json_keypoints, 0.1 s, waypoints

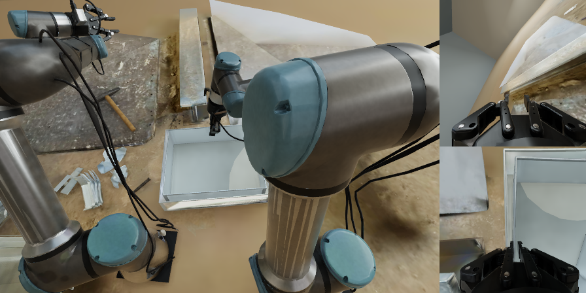R 445 89 76, -6 21 -98, -99 -14 3, 13. L 768 503 324, 74 -55 -38, -58 -25 -78, 41. Camera -111 -8 766, 58 7 -81, 8 -100 -3
{"right": {"points": [452.0, 64.3, 193.5, 461.8, 91.5, 75.8, 428.8, 86.8, 76.7]}, "left": {"points": [679.2, 568.2, 369.8, 750.8, 495.0, 300.2, 786.2, 510.1, 347.6]}}

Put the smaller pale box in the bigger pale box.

{"right": {"points": [452.5, 62.5, 199.5, 461.5, 89.5, 81.8, 429.4, 84.8, 82.7]}, "left": {"points": [680.0, 568.7, 370.9, 750.4, 494.9, 300.6, 786.7, 510.2, 348.1]}}
